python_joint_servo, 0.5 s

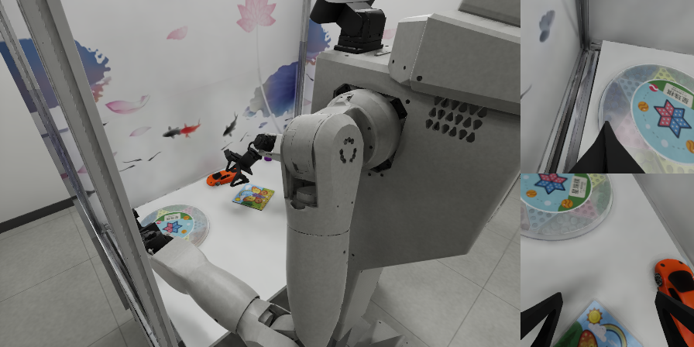R joints -19 -22 39 98 8 -45 41, 576 35 132, 39 57 -72, 90 -40 16, 89. L joints -19 16 22 -108 22 37 11, 507 459 116, 85 1 -52, 9 -99 12, 0. Camera -262 582 830, 63 -54 -56, -65 -76 0
right.servo_j([-0.338, -0.392, 0.673, 1.716, 0.148, -0.778, 0.719])
right.gripper.move(0.089)
left.servo_j([-0.324, 0.275, 0.378, -1.884, 0.381, 0.650, 0.189])
left.gripper.move(0.000)

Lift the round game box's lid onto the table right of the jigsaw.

right.servo_j([-0.901, -0.024, 1.123, 1.056, 0.275, -0.304, 1.228])
left.servo_j([-0.278, 0.307, 0.342, -1.737, 0.408, 0.607, 0.186])
